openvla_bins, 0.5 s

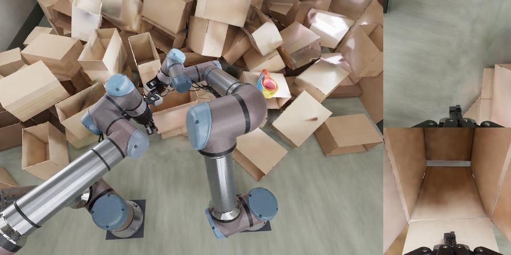R -226 -138 1078, -54 58 62, 30 81 -50, 0. L -161 7 883, 21 45 87, -31 -81 50, 0. Camera 1119, -1 -52 -86

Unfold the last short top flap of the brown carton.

137 128 118 127 125 129 1 128 128 128 128 128 128 0
